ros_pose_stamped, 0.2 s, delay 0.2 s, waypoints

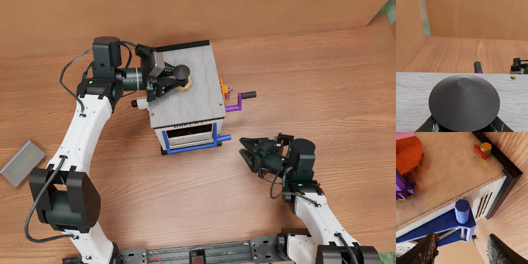R 288 -157 128, 62 68 -38, -50 -3 -86, 36. L 442 9 292, 7 -98 -20, -100 -8 2, 30. Camera 54 -9 947, 34 -2 -94, -9 -100 -1
right_pose: {position: {x: 0.2881, y: -0.1571, z: 0.1280}, orientation: {x: -0.709, y: 0.434, z: -0.105, w: 0.546}}
right_gripper: {position: 0.0363}
left_pose: {position: {x: 0.4418, y: 0.0093, z: 0.2917}, orientation: {x: 0.572, y: -0.522, z: 0.461, w: 0.434}}
left_gripper: {position: 0.0301}

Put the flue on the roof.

right_pose: {position: {x: 0.2878, y: -0.1570, z: 0.1280}, orientation: {x: -0.710, y: 0.435, z: -0.102, w: 0.544}}
right_gripper: {position: 0.0357}
left_pose: {position: {x: 0.4418, y: 0.0093, z: 0.2917}, orientation: {x: 0.556, y: -0.530, z: 0.463, w: 0.441}}
left_gripper: {position: 0.0645}
